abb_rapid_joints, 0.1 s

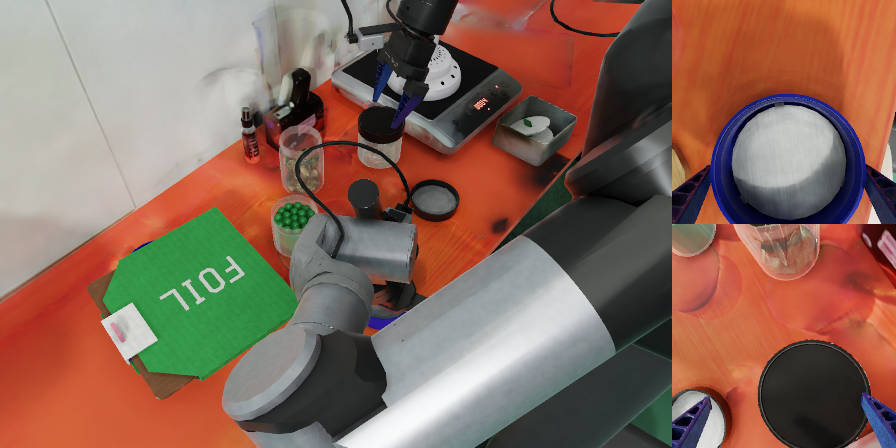R joints -51 -52 39 -81 -82 72 -112, 450 -175 129, 14 44 -89, 78 -60 -17, 103. L joints -39 61 -67 -116 55 49 104, 263 111 26, 7 -42 -91, -98 -18 0, 103. Camera 42 528 772, 38 -51 -77, -80 -59 0
T_ROB_R: MoveAbsJ [-51.5,-51.8,38.6,-81.3,-81.8,72.4,-112.1], vmax, fine, tool0;
T_ROB_R: g_MoveTo 102.7;
T_ROB_L: MoveAbsJ [-38.6,60.7,-66.7,-115.9,54.8,48.9,104.1], vmax, fine, tool0;
T_ROB_L: g_MoveTo 103.0;

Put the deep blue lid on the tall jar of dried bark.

T_ROB_R: MoveAbsJ [-51.9,-50.0,34.3,-72.6,-91.9,76.4,-106.8], vmax, fine, tool0;
T_ROB_R: g_MoveTo 103.4;
T_ROB_L: MoveAbsJ [-38.5,60.1,-66.9,-115.4,54.4,48.8,104.0], vmax, fine, tool0;
T_ROB_L: g_MoveTo 78.6;
